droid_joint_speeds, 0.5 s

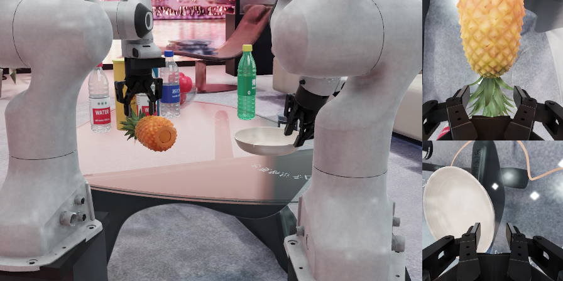R joints 29 16 -15 -142 98 165 -74, 489 -163 65, 36 30 -89, -68 -57 -46, 37. L joints -2 24 3 -119 -3 143 97, 587 271 89, -1 0 -100, -67 74 0, 62. Camera -751 -170 399, 95 17 -27, 17 -98 0

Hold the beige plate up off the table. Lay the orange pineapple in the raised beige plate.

[0.00, 0.10, 0.01, 0.07, 0.09, -0.01, -0.07, 0.57, 0.00, 0.06, -0.01, 0.01, 0.00, 0.05, -0.01, 0.27]
